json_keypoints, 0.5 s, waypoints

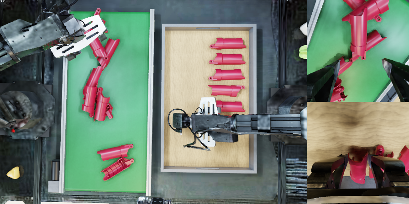R -25 -194 31, 0 -40 -92, 100 0 0, 37. L 198 210 166, 14 0 -99, 49 -87 7, 64. Camera 10 -1 885, 3 3 -100, 2 -100 -3
{"right": {"points": [-25.6, -145.9, 141.3, -53.7, -193.7, 31.1, 3.1, -193.9, 31.4]}, "left": {"points": [181.4, 209.4, 284.8, 218.9, 173.2, 168.8, 177.6, 245.9, 163.1]}}

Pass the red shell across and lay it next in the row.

{"right": {"points": [-25.6, -145.2, 143.0, -61.4, -193.1, 32.9, 10.8, -193.4, 33.2]}, "left": {"points": [207.2, 229.5, 236.7, 237.4, 188.5, 121.6, 201.9, 254.9, 113.6]}}
